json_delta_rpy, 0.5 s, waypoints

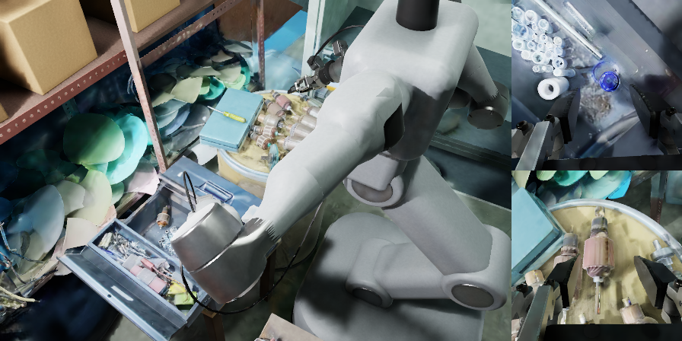R 338 -280 256, 67 -9 -73, -45 -83 -32, 57. L 298 305 84, 16 -19 -97, -72 -69 2, 48. Camera -82 755 1109, 32 -58 -75, -87 -49 0

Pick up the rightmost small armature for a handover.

{"right": {"position": {"x": 2.0, "y": 2.4, "z": -3.8}, "rotation": {"roll": 1.2, "pitch": 0.6, "yaw": -0.7}, "grip": 0.56}, "left": {"position": {"x": -11.1, "y": 0.6, "z": -12.0}, "rotation": {"roll": 0.3, "pitch": 1.0, "yaw": 0.8}}}
